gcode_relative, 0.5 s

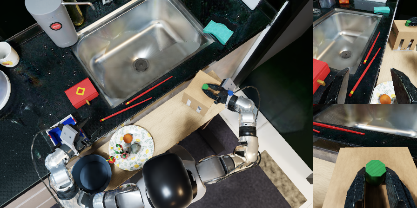R 311 -280 52, 78 57 -24, 59 -81 -1, 24. L 272 183 184, 55 -80 -26, -82 -57 2, 54. Camera 4 45 1070, 29 -10 -95, -33 -95 0

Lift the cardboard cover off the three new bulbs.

T1 G91 G1 X-1.5 Y-1.0 Z83.9 A0.0 B0.0 C0.0 S0.0
